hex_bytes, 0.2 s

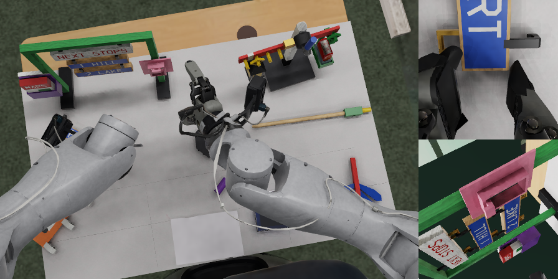R -42 1003 283, -44 45 78, -3 86 -52, 115. L -248 1169 181, -27 95 13, 44 0 90, 28. Camera 1186, 0 99 17, 100 0 0

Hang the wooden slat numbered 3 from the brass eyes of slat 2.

8008008008008008000C478985C7E18207EB755EA2
